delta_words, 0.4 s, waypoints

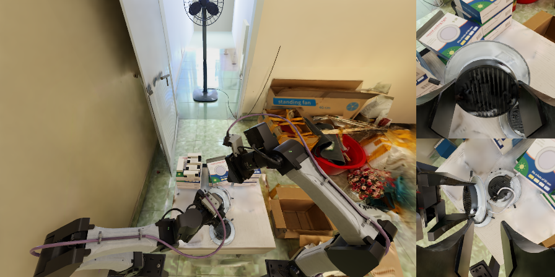R 88 538 324, -61 74 28, 61 21 77, 35. L 29 673 279, 64 23 74, 73 13 -67, 76. Camera 837, 0 72 69, 100 0 0

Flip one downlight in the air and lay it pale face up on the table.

R left 8 down 7 near 27 tipnear 7 ccw 8 L left 2 up 51 away 23 tipaway 11 ccw 5 tipright 15 close 15
